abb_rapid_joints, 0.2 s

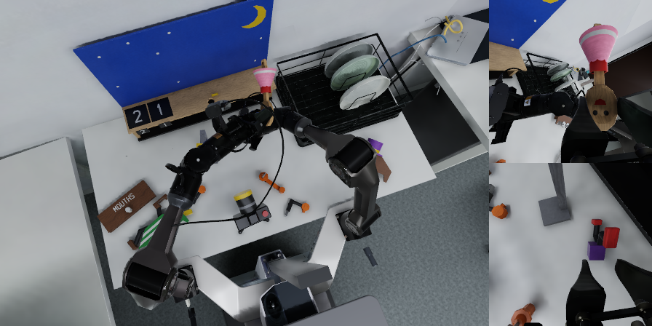R joints 22 114 -76 32 36 -61, 399 -55 64, 22 43 -88, 87 -48 -2, 41. L joints -37 90 -82 -69 29 17, 328 -74 372, 41 -88 -23, -42 -41 81, 48. Camera 23 72 1080, 26 -8 -96, -32 -95 0
T_ROB_R: MoveAbsJ [22.1,114.3,-76.1,31.9,36.3,-61.1], vmax, fine, tool0;
T_ROB_R: g_MoveTo 41.1;
T_ROB_L: MoveAbsJ [-37.2,90.1,-81.6,-69.3,28.9,17.2], vmax, fine, tool0;
T_ROB_L: g_MoveTo 47.7;

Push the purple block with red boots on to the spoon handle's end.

T_ROB_R: MoveAbsJ [22.1,115.0,-77.0,31.7,36.0,-61.1], vmax, fine, tool0;
T_ROB_L: g_MoveTo 3.4;
